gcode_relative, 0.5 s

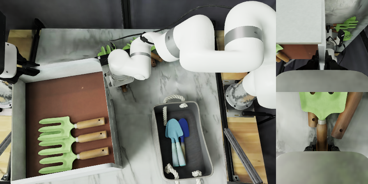R 60 4 19, 5 2 -100, 33 -94 0, 21. L -40 244 395, 11 -63 -77, 98 18 0, 11. Camera -333 -72 1007, 34 0 -94, 1 -100 0

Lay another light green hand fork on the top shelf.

T1 G91 G1 X9.2 Y0.2 Z66.0 A0.0 B0.0 C0.0 S0.0
T2 G91 G1 X0.0 Y0.0 Z0.0 A0.0 B0.0 C0.0 S0.0
